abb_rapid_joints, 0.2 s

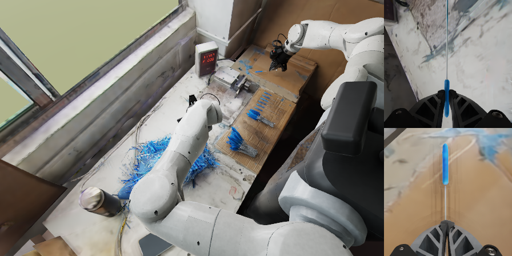R joints -79 -2 42 -53 35 -3 49, 261 -680 39, 25 2 -97, 66 -74 15, 1. L joints 15 -76 10 -92 4 40 -35, 449 -146 108, 44 -40 -80, -63 50 -60, 4. Camera 171 270 833, 28 -42 -87, -83 -56 0
T_ROB_R: MoveAbsJ [-79.3,-1.8,41.8,-53.1,35.5,-3.4,48.9], vmax, fine, tool0;
T_ROB_R: g_MoveTo 0.6;
T_ROB_L: MoveAbsJ [15.1,-75.8,10.0,-92.0,4.1,39.7,-35.4], vmax, fine, tool0;
T_ROB_L: g_MoveTo 3.9;

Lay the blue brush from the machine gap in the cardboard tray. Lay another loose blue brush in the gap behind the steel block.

T_ROB_R: MoveAbsJ [-81.2,0.0,40.2,-54.5,42.5,2.2,46.8], vmax, fine, tool0;
T_ROB_R: g_MoveTo 0.0;
T_ROB_L: MoveAbsJ [17.2,-75.6,10.3,-94.3,6.2,41.1,-31.2], vmax, fine, tool0;
T_ROB_L: g_MoveTo 0.0;
